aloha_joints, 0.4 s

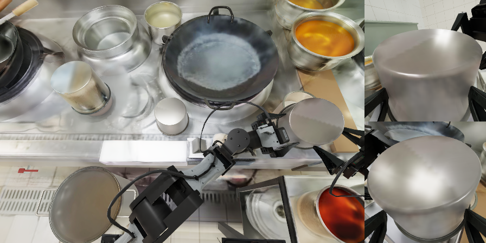R joints -56 99 80 -63 -69 -93, 316 -395 225, 80 48 -35, 57 -80 20, 88. L joints -48 129 79 58 26 8, 357 -294 205, 27 -95 14, -93 -30 -20, 89. Camera 152 -2 709, 42 5 -91, 2 -100 -5
[-0.839, 2.255, 1.387, 1.019, 0.452, 0.142, 0.91, -0.972, 1.720, 1.403, -1.102, -1.211, -1.622, 0.90]

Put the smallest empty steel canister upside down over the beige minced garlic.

[-0.863, 2.328, 1.616, 0.897, 0.469, 0.183, 0.88, -0.887, 1.831, 1.552, -1.050, -1.303, -1.583, 0.88]
